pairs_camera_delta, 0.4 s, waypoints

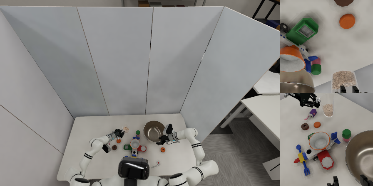R 161 398 1118, -56 42 71, 49 -53 69, 49. L -155 345 1198, 45 -1 89, -74 -56 37, 17. Camera 1295, 1 -66 -75

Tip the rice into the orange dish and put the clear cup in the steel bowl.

R: position x=+0 y=+0 z=+0 rotation rx=+0.0 ry=+0.0 rz=-0.1 grip=+1 | L: position x=+33 y=-23 z=-23 rotation rx=+7.5 ry=+2.7 rz=+19.5 grip=-17
